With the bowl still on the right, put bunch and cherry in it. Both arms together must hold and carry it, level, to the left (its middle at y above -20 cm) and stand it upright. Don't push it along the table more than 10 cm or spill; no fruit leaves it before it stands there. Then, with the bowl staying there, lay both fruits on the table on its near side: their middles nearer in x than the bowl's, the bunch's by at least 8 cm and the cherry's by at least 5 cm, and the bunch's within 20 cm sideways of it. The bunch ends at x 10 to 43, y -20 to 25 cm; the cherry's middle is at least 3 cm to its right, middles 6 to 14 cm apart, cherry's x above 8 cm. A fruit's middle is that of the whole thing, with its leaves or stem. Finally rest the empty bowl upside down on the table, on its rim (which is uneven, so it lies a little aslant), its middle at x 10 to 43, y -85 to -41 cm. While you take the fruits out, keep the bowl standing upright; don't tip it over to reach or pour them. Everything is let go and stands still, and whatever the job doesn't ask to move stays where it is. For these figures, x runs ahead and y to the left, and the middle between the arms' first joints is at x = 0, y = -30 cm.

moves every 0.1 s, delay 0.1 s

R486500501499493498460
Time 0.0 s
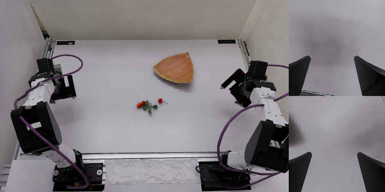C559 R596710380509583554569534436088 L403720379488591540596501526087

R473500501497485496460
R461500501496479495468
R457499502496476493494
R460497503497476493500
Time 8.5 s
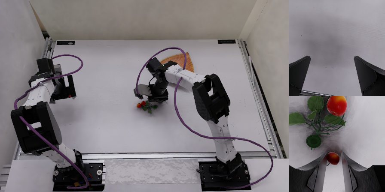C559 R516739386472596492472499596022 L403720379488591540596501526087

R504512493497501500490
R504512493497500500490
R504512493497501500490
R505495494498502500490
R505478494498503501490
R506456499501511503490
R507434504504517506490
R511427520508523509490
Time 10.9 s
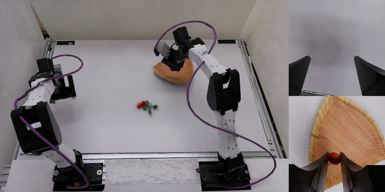C559 R534720425462586533536481591022 L403720379488591540596501526087

R510502528507511504490
R510502527507510503490
R510500525507509503490
R510499523507509503490
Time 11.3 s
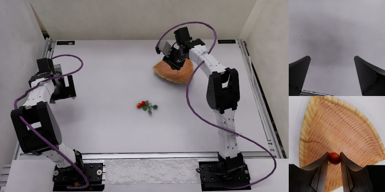C559 R535722429462585537541480589022 L403720379488591540596501526087

R510498522506508503490
R510498522506508503490
R511500521505508502490
R509499518505507502490
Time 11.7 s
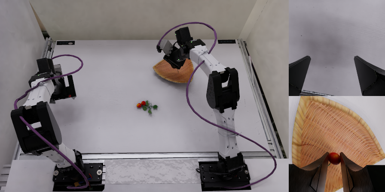C559 R536724432462584540545479587022 L403720379488591540596501526087

R508496516505506502490
R507493514506505502490
R507493514505505501490
R507494513505505501490
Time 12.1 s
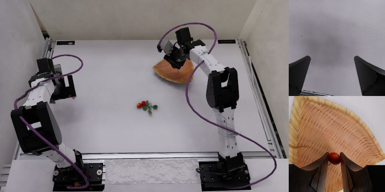C559 R536724433463583541546478586022 L403720379488591540596501526087

R507494511504505501490
R507494511504505501490
R507494511504504501490
R507494511504504501490
R507494511504504501490
R507494511504504501490
R507494511504504501490
R506494510504504501490
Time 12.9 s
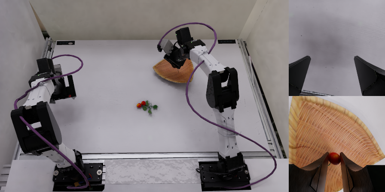C559 R537724434463583542547478585022 L403720379488591540596501526087

R504495509503503501490
R501496505503502501490
R499497503
R499498501
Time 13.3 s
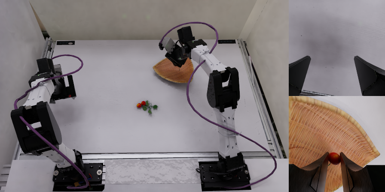C559 R538723436464581545549476583022 L403720379488591540596501526087

hold
hold
hold
R500501498
R500501498
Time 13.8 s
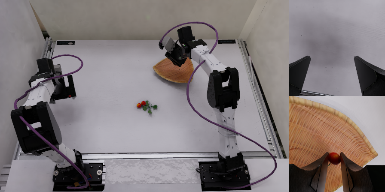C559 R538723436464581546550475583022 L403720379488591540596501526087

R500501497
R500500497
R500500497
R500500497
